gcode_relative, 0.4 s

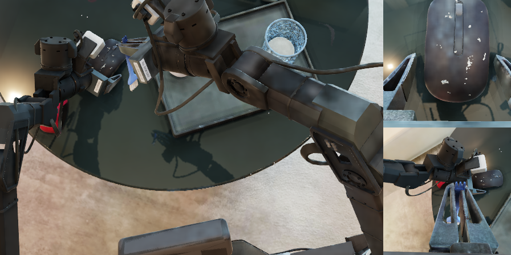R 426 38 332, 48 70 -53, 62 -69 -37, 6. L 522 125 22, 46 -44 -77, -70 -72 0, 85. Camera 100 -3 1081, 22 -4 -97, -20 -98 0

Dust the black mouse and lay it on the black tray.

T1 G91 G1 X0.7 Y-0.6 Z0.1 A-0.1 B0.1 C0.3 S0.0
T2 G91 G1 X-0.4 Y0.0 Z-0.9 A0.0 B0.0 C0.0 S84.1
